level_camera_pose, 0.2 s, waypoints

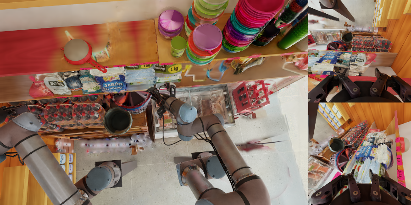R -19 1003 332, -56 65 52, -43 -76 48, 51. L -610 811 207, -4 87 49, -99 2 -11, 88. Camera 1264, 0 96 27, 100 0 0
R495751333444565552457424548051 L347703302496587549401502489088

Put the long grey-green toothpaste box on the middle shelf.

R515774334455576547458436564050
